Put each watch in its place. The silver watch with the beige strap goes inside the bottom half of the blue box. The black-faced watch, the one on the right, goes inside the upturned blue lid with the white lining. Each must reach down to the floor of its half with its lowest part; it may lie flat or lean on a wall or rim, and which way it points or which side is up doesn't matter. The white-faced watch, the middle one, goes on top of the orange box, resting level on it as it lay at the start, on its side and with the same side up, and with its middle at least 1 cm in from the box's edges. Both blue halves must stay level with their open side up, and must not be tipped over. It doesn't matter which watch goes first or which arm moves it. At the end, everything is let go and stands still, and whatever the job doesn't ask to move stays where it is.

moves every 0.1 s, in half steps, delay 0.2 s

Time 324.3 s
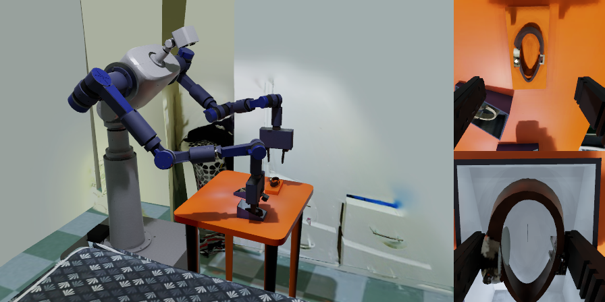C520 R530706642500600500471500404046e445639624 L558677710501600498595498468058e499630771

R500452500
R500404500
R502386499499500498517
R502386499500500500517
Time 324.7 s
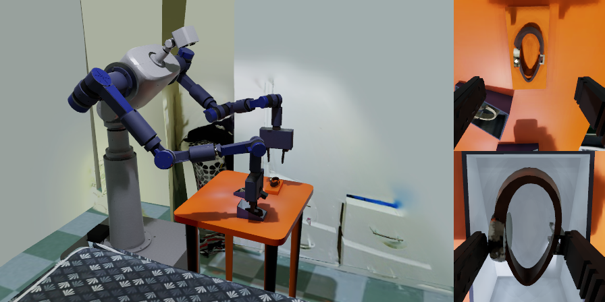C520 R529700643499600500472500404046e446638623 L558677710501600498595498468058e499630771

R502436499500500500508
R502482499
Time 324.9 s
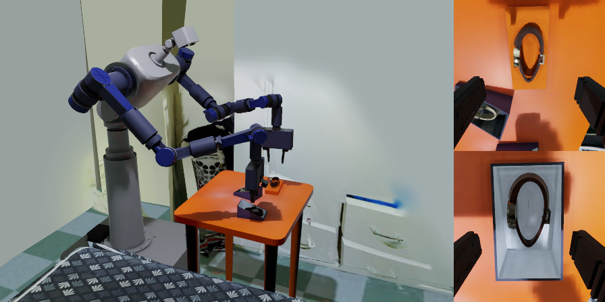C520 R530688643500600500472500404058e448635622 L558677710501600498595498468058e499630771

hold
hold
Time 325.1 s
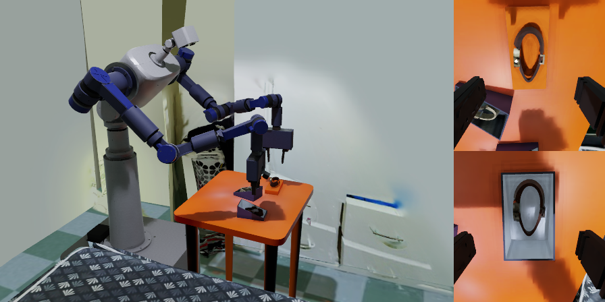C520 R531682643501600500471500404062e449633621 L558677710501600498595498468058e499630771

hold
hold
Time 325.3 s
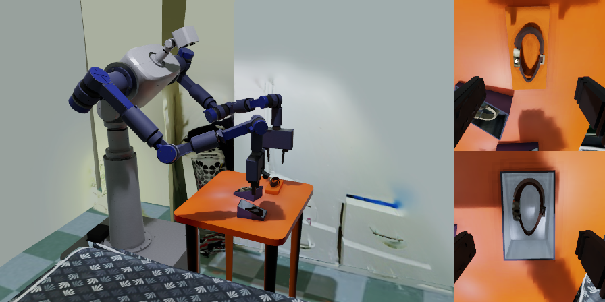C520 R531682643501600500471500404062e449633621 L558677710501600498595498468058e499630771

hold
hold
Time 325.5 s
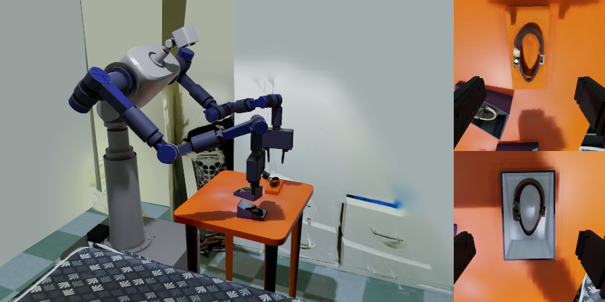C520 R531682643501600500471500404062e449633621 L558677710501600498595498468058e499630771

hold
hold
